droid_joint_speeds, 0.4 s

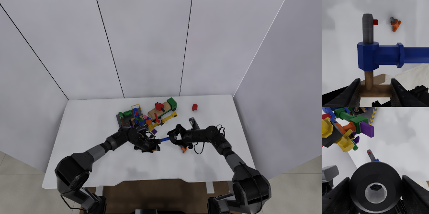R joints 17 84 -52 61 50 11, 280 -77 228, 21 76 -61, -43 -49 -76, 56. L joints -39 93 -64 -32 48 -21, 241 14 169, 0 -53 -85, 3 -85 53, 34. Camera -105 -28 1071, 56 1 -83, 2 -100 -1

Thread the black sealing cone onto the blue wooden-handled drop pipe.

[-0.08, -0.02, -0.04, -0.03, 0.09, -0.02, 0.84, 0.00, 0.00, 0.01, -0.01, -0.01, 0.01, 1.00]
